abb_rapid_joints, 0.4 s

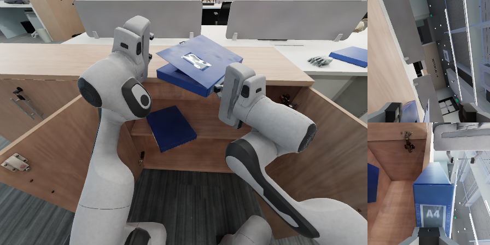R joints 48 -43 -12 -115 -9 159 -45, 368 -58 904, 81 59 -7, 6 4 100, 0. L joints 4 -24 -8 -88 -34 156 -1, 467 186 1006, 96 -29 6, -14 -26 95, 58. Camera -59 38 1168, 70 4 -71, 5 -100 0
T_ROB_R: MoveAbsJ [47.8,-42.6,-12.2,-115.0,-8.6,159.3,-45.0], vmax, fine, tool0;
T_ROB_R: g_MoveTo 0.0;
T_ROB_L: MoveAbsJ [4.2,-23.6,-7.9,-88.3,-34.1,155.6,-0.6], vmax, fine, tool0;
T_ROB_L: g_MoveTo 58.2;

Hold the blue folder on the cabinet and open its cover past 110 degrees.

T_ROB_R: MoveAbsJ [47.2,-42.3,-12.2,-114.4,-8.5,159.2,-45.0], vmax, fine, tool0;
T_ROB_L: MoveAbsJ [6.0,-27.0,-12.4,-93.6,-32.7,159.8,-3.5], vmax, fine, tool0;
T_ROB_L: g_MoveTo 58.0;
